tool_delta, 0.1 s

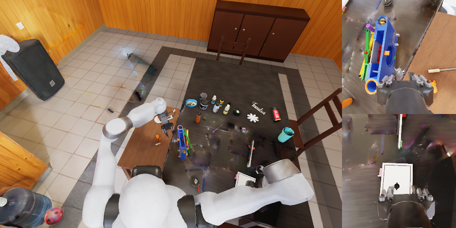R 530 1097 313, 9 97 24, 94 0 -35, 55. L 23 1084 673, 27 94 -20, -95 22 -24, 35. Camera 1162, 2 77 63, 100 -2 0

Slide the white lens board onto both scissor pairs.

R487512503499500506499 L500500500500500500501
